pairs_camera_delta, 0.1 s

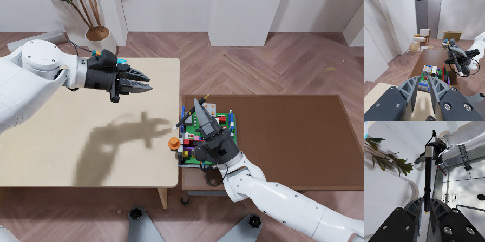R 47 -36 641, -53 -84 -13, -19 27 -95, 11. L -104 -104 681, 88 8 47, 19 85 -49, 22. Camera 814, 0 -51 -86

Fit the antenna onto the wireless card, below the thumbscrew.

R: position x=+8 y=+5 z=+1 rotation rx=-1.8 ry=-4.0 rz=-1.6 grip=-11 | L: position x=+0 y=+0 z=+0 grip=+1
